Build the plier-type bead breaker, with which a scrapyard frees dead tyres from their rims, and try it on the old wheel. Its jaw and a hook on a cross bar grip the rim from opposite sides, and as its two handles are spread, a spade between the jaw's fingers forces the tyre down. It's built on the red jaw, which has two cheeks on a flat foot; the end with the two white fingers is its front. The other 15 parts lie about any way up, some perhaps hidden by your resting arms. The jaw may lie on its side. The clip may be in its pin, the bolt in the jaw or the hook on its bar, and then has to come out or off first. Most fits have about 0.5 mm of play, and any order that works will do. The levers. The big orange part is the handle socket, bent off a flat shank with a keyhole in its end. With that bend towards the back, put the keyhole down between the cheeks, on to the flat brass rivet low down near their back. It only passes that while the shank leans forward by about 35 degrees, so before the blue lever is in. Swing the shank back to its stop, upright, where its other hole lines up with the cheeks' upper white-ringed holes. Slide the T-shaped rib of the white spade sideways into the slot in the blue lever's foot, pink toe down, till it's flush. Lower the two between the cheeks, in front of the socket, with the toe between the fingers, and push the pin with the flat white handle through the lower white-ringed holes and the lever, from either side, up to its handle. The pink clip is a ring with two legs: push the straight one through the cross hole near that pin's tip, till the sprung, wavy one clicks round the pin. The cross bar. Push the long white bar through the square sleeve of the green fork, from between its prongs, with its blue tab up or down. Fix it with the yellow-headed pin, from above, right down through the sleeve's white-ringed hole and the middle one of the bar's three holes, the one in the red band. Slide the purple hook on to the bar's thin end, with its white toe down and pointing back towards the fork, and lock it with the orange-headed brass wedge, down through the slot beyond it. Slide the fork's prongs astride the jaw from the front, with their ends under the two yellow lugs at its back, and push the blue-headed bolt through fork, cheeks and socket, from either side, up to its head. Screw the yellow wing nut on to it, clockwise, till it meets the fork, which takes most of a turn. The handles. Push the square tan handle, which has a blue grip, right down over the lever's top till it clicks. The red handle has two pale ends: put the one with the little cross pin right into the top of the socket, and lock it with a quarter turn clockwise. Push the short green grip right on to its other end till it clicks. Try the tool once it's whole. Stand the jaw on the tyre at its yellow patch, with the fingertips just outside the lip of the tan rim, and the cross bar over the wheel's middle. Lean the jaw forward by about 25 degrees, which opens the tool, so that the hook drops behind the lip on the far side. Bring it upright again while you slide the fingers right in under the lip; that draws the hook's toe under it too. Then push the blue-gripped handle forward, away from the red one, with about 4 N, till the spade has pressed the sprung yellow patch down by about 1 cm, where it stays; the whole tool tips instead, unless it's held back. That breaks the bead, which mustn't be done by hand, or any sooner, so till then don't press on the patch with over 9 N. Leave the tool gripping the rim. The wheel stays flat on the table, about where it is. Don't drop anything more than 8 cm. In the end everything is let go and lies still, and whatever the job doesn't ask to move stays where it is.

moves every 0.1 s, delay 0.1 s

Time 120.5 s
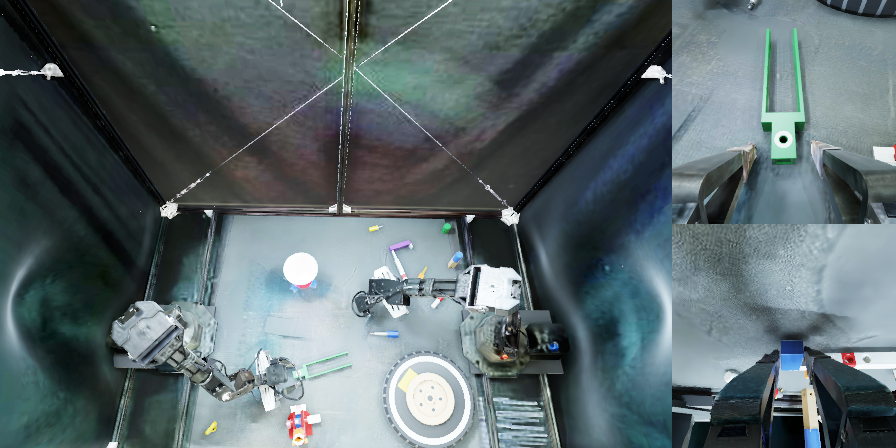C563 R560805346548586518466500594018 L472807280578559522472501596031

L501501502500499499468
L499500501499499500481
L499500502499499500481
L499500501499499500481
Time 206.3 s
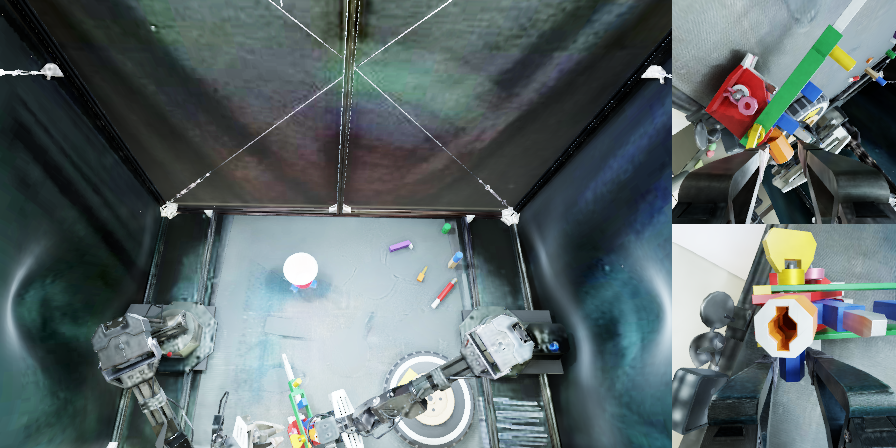C563 R495797249438575479467500594020 L471771244571561535498551414022

L494491536465467498500
L491492533466467498500
L489492531465466498500
L488493528466465498500
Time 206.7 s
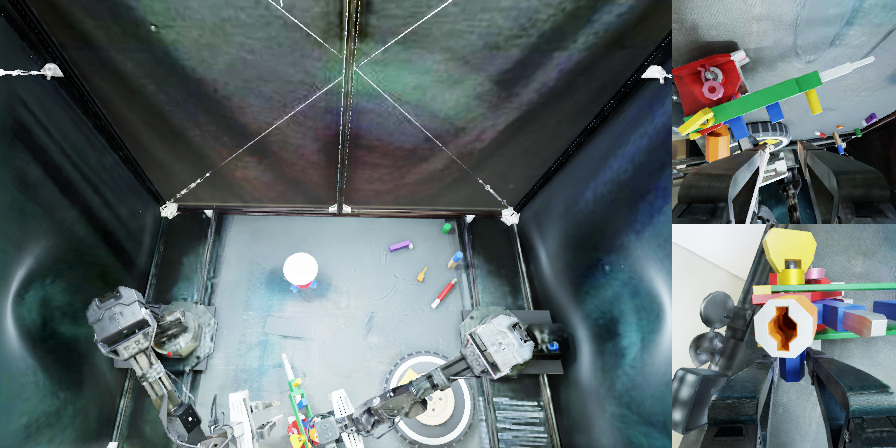C563 R495797249438575479467500594020 L468766260558575531541506409022

L487494526466465498500
L486494522467465498500
L485494520467464498500
L484495517467464499500
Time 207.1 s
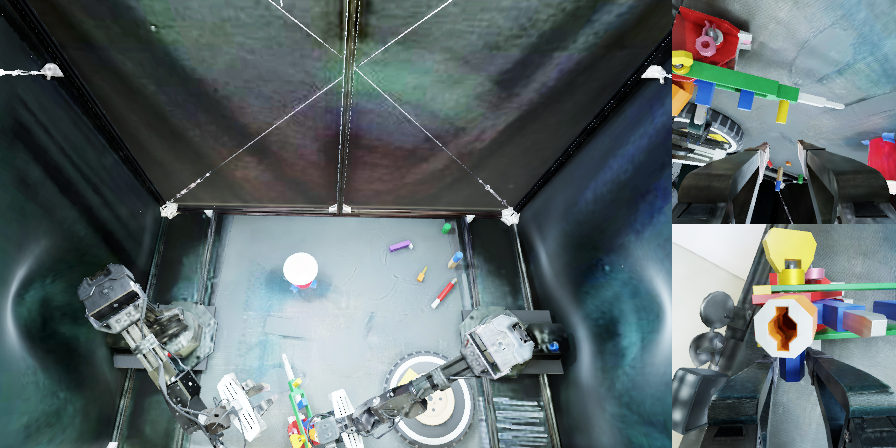C563 R495797249438575479467500594020 L463763270549584522571476434022

L484494515467464499500
L484494512468464499500
L484494510468464500500
L484493507467463500500
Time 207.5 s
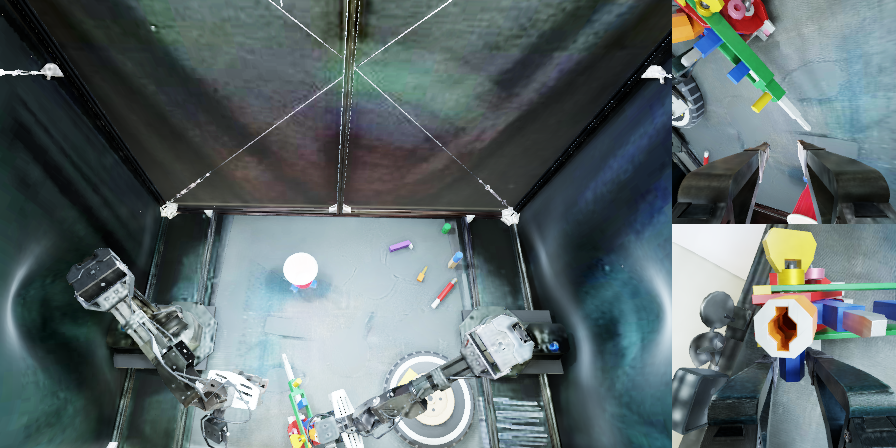C563 R495797249438575479467500594020 L456760277544589507589457484022

L485492506467463501500
L485492503467463502500
L485491502468464502500
L486490499468464503500
